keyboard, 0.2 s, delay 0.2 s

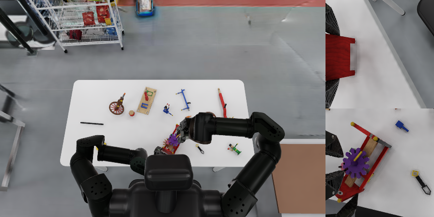R 75 1196 309, -26 97 -2, 6 0 -100, 25. L 20 1309 244, 26 87 43, -86 0 52, 74. Camera 1346, -1 93 37, 100 1 0

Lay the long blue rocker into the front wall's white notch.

R> d7 r8 w23 i1 e7 j1 L> x41
